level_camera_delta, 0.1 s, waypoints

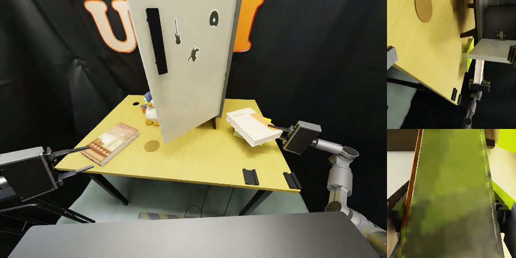R 384 445 477, -87 2 50, 2 100 -1, 40. L -411 402 280, 68 33 66, 25 -94 22, 92. Base. Head -2 42. Camera 578, -1 67 74, 100 1 0

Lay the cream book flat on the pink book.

R493498493500497500460 L509499499500503499500 B500500501 E500499
